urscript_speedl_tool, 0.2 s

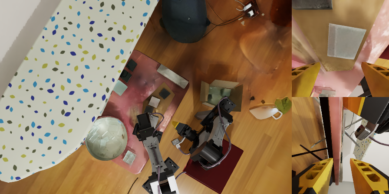R 167 1299 -12, -81 3 58, -5 -100 -2, 38. L 23 1291 -62, 1 100 -1, 95 -1 -31, 92. Camera 1304, 1 99 10, 100 -1 0

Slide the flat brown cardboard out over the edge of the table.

speedl(in_tool([0.000, 0.000, 0.000, 0.00, 0.00, 0.00]), a=5) # right
rq_move(153) # right
speedl(in_tool([0.000, 0.000, 0.000, -0.02, 0.02, -0.02]), a=5) # left
rq_move(21) # left
